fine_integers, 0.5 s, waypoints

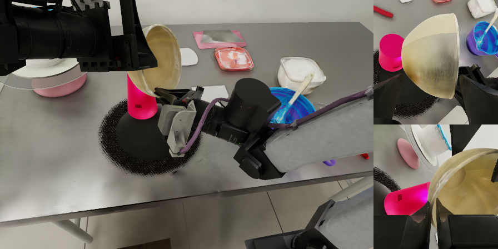R 319 -42 176, 51 86 4, 39 -28 88, 5. L 334 2 250, 63 -64 -44, -52 -77 38, 85. Camera -15 -19 502, 59 -16 -79, -17 -98 8
31855,-4186,17578,10635,18730,22486,533,33407,181,24974,22114,-4038,11440,8486

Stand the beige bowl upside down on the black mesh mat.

31849,-4186,17551,10664,18735,22489,0,34691,-719,22786,22314,-4113,11313,8466
